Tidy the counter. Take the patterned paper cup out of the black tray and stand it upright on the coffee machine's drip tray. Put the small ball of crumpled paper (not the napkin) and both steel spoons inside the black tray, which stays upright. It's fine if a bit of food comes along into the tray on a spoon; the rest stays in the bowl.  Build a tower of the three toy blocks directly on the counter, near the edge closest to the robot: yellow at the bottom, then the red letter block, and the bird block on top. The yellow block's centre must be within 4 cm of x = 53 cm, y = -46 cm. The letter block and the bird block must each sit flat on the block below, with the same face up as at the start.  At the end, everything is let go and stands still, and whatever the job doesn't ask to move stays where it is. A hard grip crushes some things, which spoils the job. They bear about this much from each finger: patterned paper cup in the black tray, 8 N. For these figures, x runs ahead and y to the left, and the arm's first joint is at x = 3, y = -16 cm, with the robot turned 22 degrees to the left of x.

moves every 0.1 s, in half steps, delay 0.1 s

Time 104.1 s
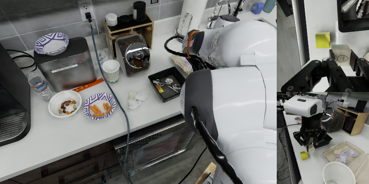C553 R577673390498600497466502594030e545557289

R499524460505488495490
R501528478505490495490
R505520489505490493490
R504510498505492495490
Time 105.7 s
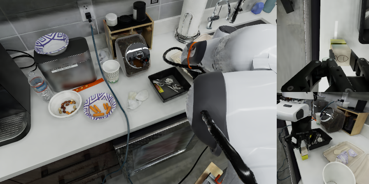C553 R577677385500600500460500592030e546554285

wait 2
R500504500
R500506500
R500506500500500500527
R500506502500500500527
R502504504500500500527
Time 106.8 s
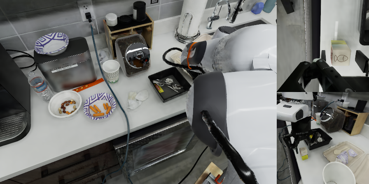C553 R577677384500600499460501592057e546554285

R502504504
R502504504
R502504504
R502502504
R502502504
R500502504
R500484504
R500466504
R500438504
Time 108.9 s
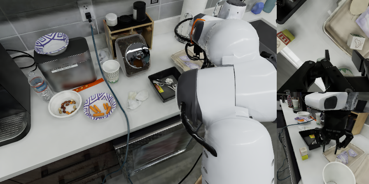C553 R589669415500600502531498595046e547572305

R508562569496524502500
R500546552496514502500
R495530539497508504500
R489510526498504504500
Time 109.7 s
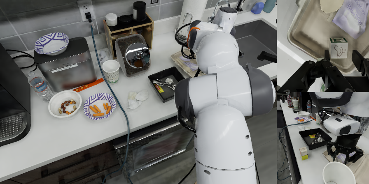C553 R593682426503600501543498590046e550588315

R482488502497502506500
R486490504
R492494503
hold
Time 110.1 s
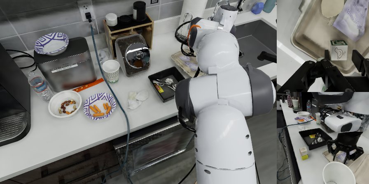C553 R591680427500600500544500590046e550589316

hold
hold
hold
hold
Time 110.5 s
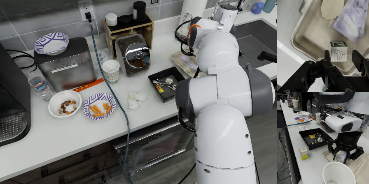C553 R591680427499600500544501590046e550589316

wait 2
R502508500
R502520502500498500500
R502526504
R503532506500496500500
R503524508
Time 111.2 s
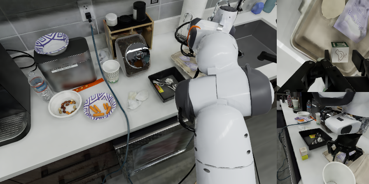C553 R591683426499600498544502590046e551590316

R503514508
R503506508504496500500
R501502508504496500500
R501500508504496500500
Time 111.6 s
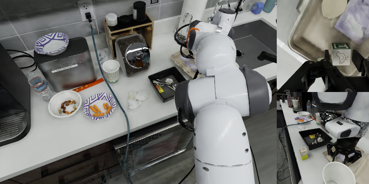C553 R591684426500600498544502590046e551592317

R501500508504496500500
R501500508504496500500
R501502506
R500502504
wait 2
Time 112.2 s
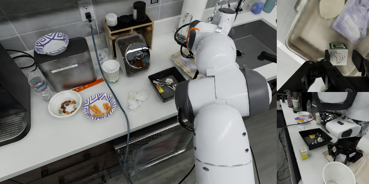C553 R591684427500600500543500590046e551592317

hold
hold
hold
hold
R500500498500500500460
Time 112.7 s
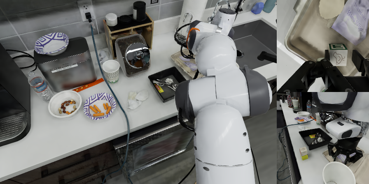C553 R591684428500600500542500591046e551592317

R500500498500500500460
R500500498500500500460
R500500498500500500466
R500500498500500500470
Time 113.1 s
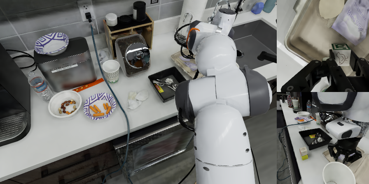C553 R591684428500600500543500591030e551592317

R500500498500500500470
R500500496500500500470
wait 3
R498500496
R498482496
R498462496
R498428496
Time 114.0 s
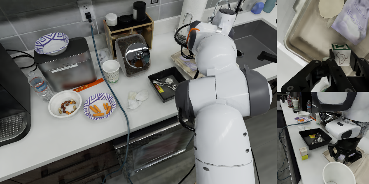C553 R592684428500600500543500590030e551591316

R498396496
R494388485496502500490
R495390474494506499490
R487422443494522497490
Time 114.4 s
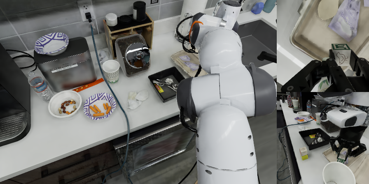C553 R591671428498600503543498590030e550585314

R480452414491538495490
R464478369491558495490
R453486341493570495490
R447488325496576497490
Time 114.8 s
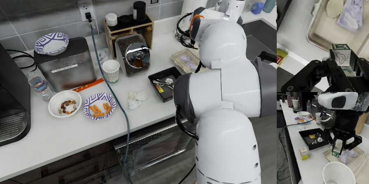C553 R588667419499600501558500581030e546576308

R444486319496576498490
R450484337498566500490
R459482358500558502490
R471488395502546502490
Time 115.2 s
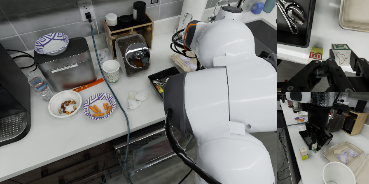C553 R580668397500600499582500557030e538561293

R480492422502536500490
R495498456504524498490
R504504479503516496490
R510496497503510496490
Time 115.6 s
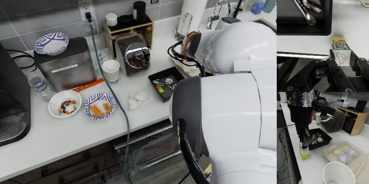C553 R576670384498600499590502543030e539554283

R512492503501508494490
R512492503499506494490
R512492503499506494490
R512492503499506494490
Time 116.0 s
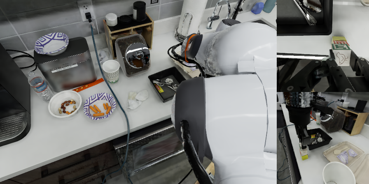C553 R576670384498600500591502542030e539553282

R512492503499506494490
R512492503499504494490
R512492503
R511492505
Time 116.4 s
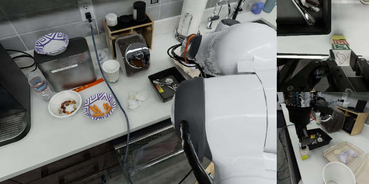C553 R576670384499600500592501540030e539553282

R507492507
R503494508
R501494508
R499494508
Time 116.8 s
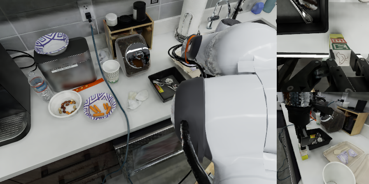C553 R577670384500600500592500540030e539553282

R499494506
R501496506
R500498504
hold
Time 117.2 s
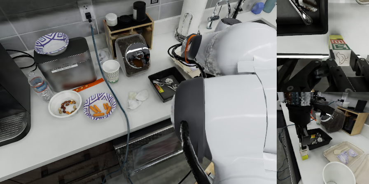C553 R577669385500600500592499540030e539553282

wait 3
R500504498
R500506498
R500506498498500500527
R500506498498500500527
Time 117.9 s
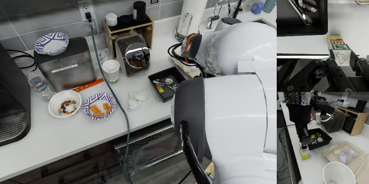C553 R577669385500600501592499540030e539553282

R500506498498500500527
R500506498498500500520
R500506498498500500512
R500504500
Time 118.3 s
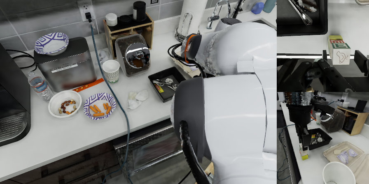C553 R577669385501600500592499540055e539553282

hold
hold
hold
hold
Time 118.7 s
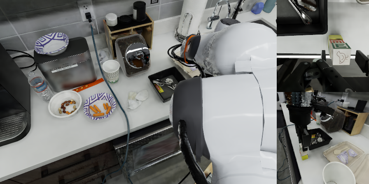C553 R577670385501600500592499540057e539553283

hold
hold
hold
R498484500
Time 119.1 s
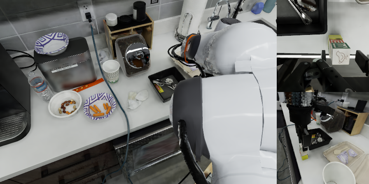C553 R578670385501600499592499540057e539553283

R498466500
R498430500500500502531
R500398496500500502531
R501384492502500502528
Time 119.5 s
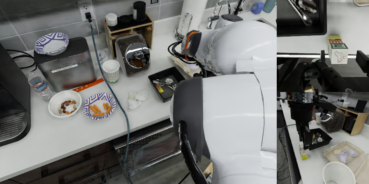C553 R578664386501600499592500540068e540552281

R497384488502500502520
R494410485502502502511
R494438483
R496466484
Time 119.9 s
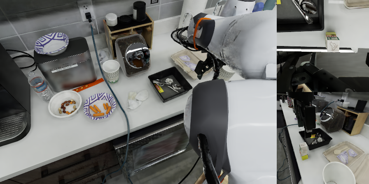C553 R578649387499600500592500540088e543549277

R496484484
R498494486
R499496488
R499496488
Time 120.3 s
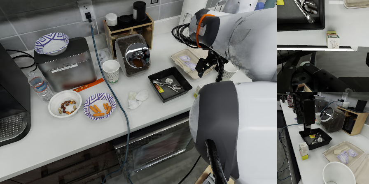C553 R577648386499600500592501540088e544549275

R499496488
R499496488
R497498490
R497500490
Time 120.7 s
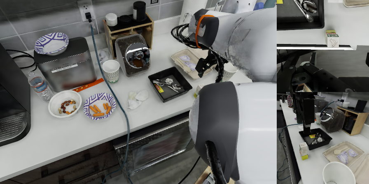C553 R577647386501600500592499539088e544548274

R497500492
R500502496
hold
hold
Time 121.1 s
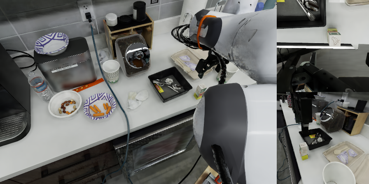C553 R577647384500600499592501539088e545548273

R500500504
R501500506
R501500506
R503500506
R503500506
R503500506
R503500506
R502502504
hold
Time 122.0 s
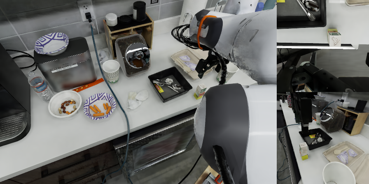C553 R577647384500600500592500539088e545548273

hold
hold
hold
hold
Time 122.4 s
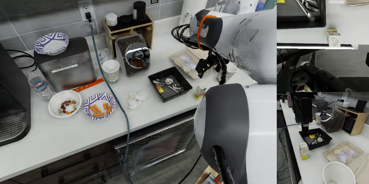C553 R577647384500600500592500539088e545548273

hold
hold
hold
hold
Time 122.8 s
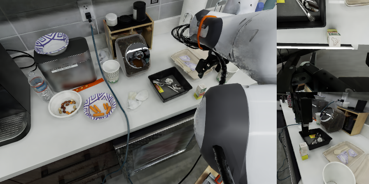C553 R577647384500600500592500539088e545548273

hold
hold
hold
hold
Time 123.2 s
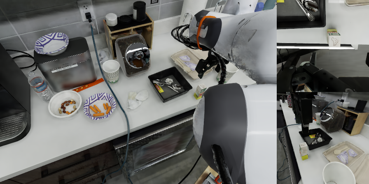C553 R577648385500600500592500539088e545548273

done
